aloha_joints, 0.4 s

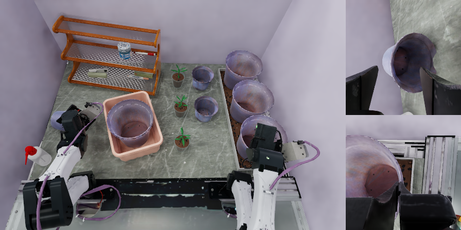R joints -13 32 45 -69 48 59, 97 -435 181, 19 -80 -56, -98 -11 -18, 2. L joints 8 57 19 12 -13 54, 293 417 112, 84 35 -42, -13 -61 -78, 69. Camera -179 -3 950, 51 -4 -86, -1 -100 4
[0.144, 0.994, 0.331, 0.218, -0.236, 0.940, 0.79, -0.233, 0.553, 0.778, -1.201, 0.830, 1.033, 0.02]

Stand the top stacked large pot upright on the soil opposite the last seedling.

[0.207, 1.192, 0.379, 0.417, -0.173, 0.994, 0.80, -0.234, 0.556, 0.746, -1.190, 0.842, 1.053, 0.39]
